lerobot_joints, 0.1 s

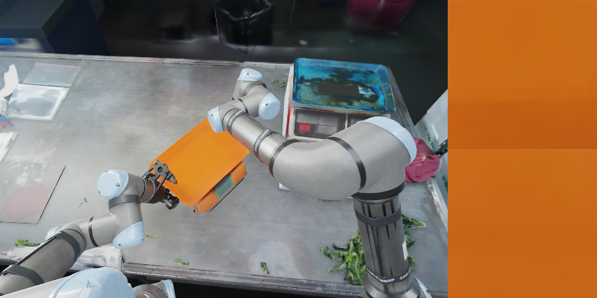R joints -61 -130 -76 -74 116 -111, 606 7 75, -35 30 -89, 67 74 -1, 49. L joints -72 -83 -148 -26 69 57, 401 189 74, 31 -29 -91, -67 -74 1, 48. Camera 2 -32 956, 56 4 -83, 3 -100 -3
{"right_j1.pos": -61.3, "right_j2.pos": -130.2, "right_j3.pos": -76.3, "right_j4.pos": -73.6, "right_j5.pos": 115.5, "right_j6.pos": -111.5, "right_grip.pos": 56, "left_j1.pos": -72.2, "left_j2.pos": -83.1, "left_j3.pos": -148.3, "left_j4.pos": -25.8, "left_j5.pos": 68.6, "left_j6.pos": 56.9, "left_grip.pos": 55}

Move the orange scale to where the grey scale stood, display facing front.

{"right_j1.pos": -60.7, "right_j2.pos": -125.3, "right_j3.pos": -85.4, "right_j4.pos": -64.9, "right_j5.pos": 117.2, "right_j6.pos": -101.9, "right_grip.pos": 56, "left_j1.pos": -66.9, "left_j2.pos": -82.8, "left_j3.pos": -146.0, "left_j4.pos": -33.3, "left_j5.pos": 65.3, "left_j6.pos": 71.5, "left_grip.pos": 56}
